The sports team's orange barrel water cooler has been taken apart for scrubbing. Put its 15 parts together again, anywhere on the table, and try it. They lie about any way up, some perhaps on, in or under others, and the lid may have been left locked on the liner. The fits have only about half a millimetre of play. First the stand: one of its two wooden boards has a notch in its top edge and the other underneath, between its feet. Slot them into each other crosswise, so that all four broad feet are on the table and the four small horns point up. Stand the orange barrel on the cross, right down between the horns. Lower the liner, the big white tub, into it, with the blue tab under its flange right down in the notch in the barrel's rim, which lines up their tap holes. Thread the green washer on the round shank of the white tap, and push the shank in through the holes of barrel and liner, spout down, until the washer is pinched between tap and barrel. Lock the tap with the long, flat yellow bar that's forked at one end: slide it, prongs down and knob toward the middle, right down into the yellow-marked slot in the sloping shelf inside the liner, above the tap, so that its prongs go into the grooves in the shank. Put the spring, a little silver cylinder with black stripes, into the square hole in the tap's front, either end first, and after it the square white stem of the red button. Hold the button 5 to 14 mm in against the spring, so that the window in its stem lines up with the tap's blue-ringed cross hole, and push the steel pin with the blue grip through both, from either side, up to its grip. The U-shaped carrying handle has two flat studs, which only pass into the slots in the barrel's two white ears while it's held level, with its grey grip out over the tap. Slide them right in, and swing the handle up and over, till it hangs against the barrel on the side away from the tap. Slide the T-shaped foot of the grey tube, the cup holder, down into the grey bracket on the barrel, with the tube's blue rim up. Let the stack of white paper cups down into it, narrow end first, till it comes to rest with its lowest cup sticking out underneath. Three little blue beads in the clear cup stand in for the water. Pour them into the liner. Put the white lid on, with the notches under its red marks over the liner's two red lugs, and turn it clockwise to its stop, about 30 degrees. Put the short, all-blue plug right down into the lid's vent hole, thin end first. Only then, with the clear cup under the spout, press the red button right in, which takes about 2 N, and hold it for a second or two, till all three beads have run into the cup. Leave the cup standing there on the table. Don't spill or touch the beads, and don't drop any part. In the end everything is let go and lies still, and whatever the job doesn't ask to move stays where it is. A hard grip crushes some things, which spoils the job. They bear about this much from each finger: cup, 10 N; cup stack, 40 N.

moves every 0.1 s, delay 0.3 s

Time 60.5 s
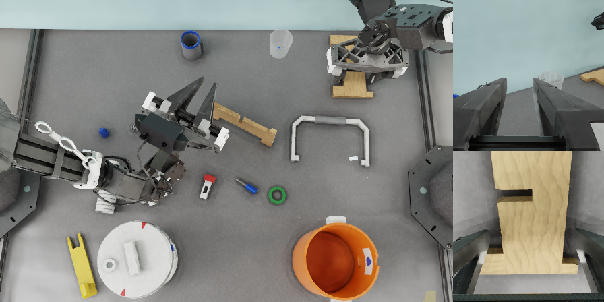C574 R571702349501600500600499497049 L493662329546493588589501454020

R500500499500500500460
R499500499500500500460
hold
hold
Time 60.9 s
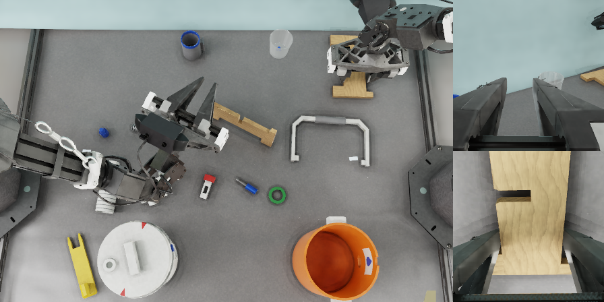C574 R571702349502600500600498497047 L493662329546493588589501454020

hold
hold
hold
hold
hold
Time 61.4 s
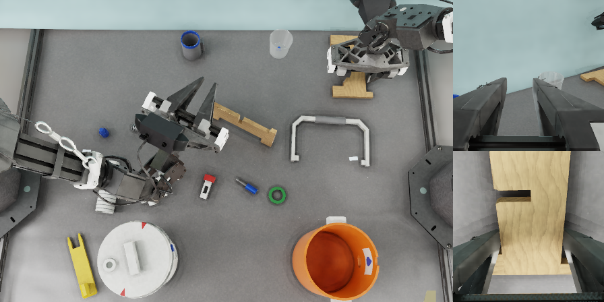C574 R571702349502600500600498496047 L493662329546493588589501454020

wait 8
R500484497502496499490 L492496497498502501515
R500468494504493498490 L485491494496503501515
R500452484512482495490 L479488492495503502508
R500443476519473493490 L478489491495503503500
R496442471523467492490 L476489491494504503500
R493444471524465491490 L474489491493504503500
